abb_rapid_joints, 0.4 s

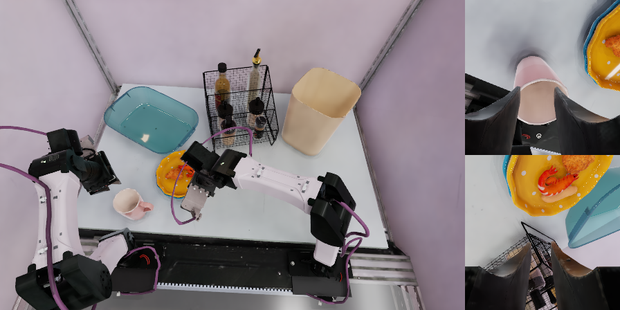R joints 62 107 89 -45 4 -102, 252 86 144, 27 38 -88, 23 86 45, 19. L joints 25 60 57 -65 6 -10, 186 364 159, 41 5 -91, 50 -85 18, 34. Camera -114 -8 864, 51 0 -86, 4 -100 2
T_ROB_R: MoveAbsJ [62.3,106.8,88.9,-45.0,3.8,-101.7], vmax, fine, tool0;
T_ROB_R: g_MoveTo 19.0;
T_ROB_L: MoveAbsJ [24.6,59.5,56.8,-65.2,6.5,-10.2], vmax, fine, tool0;
T_ROB_L: g_MoveTo 34.2;

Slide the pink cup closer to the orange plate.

T_ROB_R: g_MoveTo 19.8;
T_ROB_L: MoveAbsJ [23.8,53.1,49.5,-68.1,3.3,1.0], vmax, fine, tool0;
T_ROB_L: g_MoveTo 34.4;
